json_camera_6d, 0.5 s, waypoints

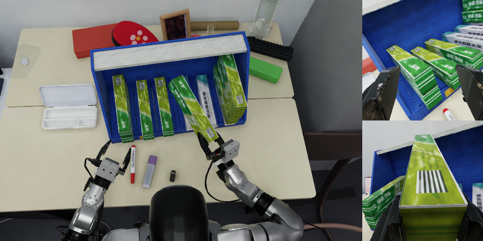R 73 36 900, -52 -83 18, 80 -41 44, 36. L -187 81 894, 34 -84 43, 88 44 16, 59. Camera 1035, 1 -40 -91
{"right": {"position": [0.073, 0.036, 0.900], "rotation": [0.291, -0.369, -0.883, 0.802, -0.409, 0.435], "gripper": 0.036}, "left": {"position": [-0.187, 0.081, 0.894], "rotation": [0.324, -0.327, -0.888, 0.883, 0.441, 0.159], "gripper": 0.059}}

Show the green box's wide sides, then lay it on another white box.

{"right": {"position": [0.098, -0.001, 0.971], "rotation": [0.088, -0.421, -0.903, 0.961, -0.204, 0.189], "gripper": 0.023}, "left": {"position": [-0.182, 0.080, 0.939], "rotation": [0.149, -0.455, -0.878, 0.987, 0.125, 0.102], "gripper": 0.060}}
